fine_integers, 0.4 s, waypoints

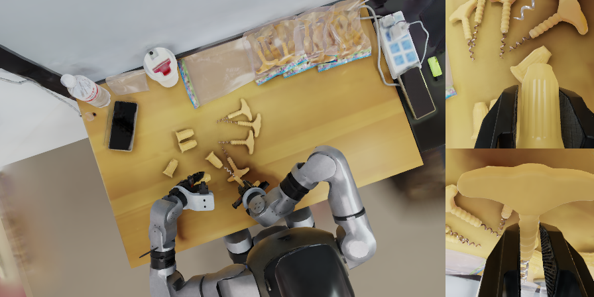R 187 42 87, 37 13 -92, -49 87 -8, 12. L 241 145 113, 25 -61 -75, -85 23 -48, 25. Camera 271 85 978, 4 -2 -100, -33 -94 1
18674,4249,8709,-7134,26414,402,1214,24073,14505,11268,15506,-23533,10519,2481

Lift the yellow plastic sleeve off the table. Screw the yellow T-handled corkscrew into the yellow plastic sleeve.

20913,1323,11772,-10776,23377,537,0,24331,12059,16182,13126,-26464,11473,0
